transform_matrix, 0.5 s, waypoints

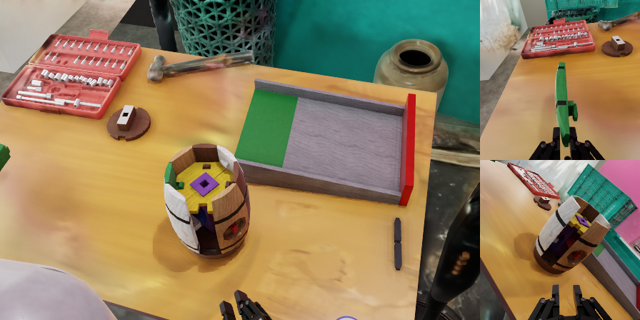R 245 -102 105, 87 42 -25, 49 -68 55, 18. L 345 395 71, 93 -2 -36, -6 -99 -11, 11. Camera 12 -202 725, 60 17 -78, 19 -98 -8
right matrix: -0.066 0.487 0.871 0.245 0.604 -0.675 0.424 -0.102 0.795 0.554 -0.250 0.105; gripper: 0.018
left matrix: 0.359 -0.059 0.932 0.345 -0.120 -0.993 -0.016 0.395 0.926 -0.106 -0.363 0.071; gripper: 0.011

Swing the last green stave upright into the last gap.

right matrix: -0.067 0.489 0.870 0.245 0.603 -0.675 0.426 -0.102 0.795 0.553 -0.250 0.105; gripper: 0.017
left matrix: 0.084 -0.571 0.816 0.331 -0.764 -0.563 -0.315 0.326 0.639 -0.598 -0.484 0.108; gripper: 0.000
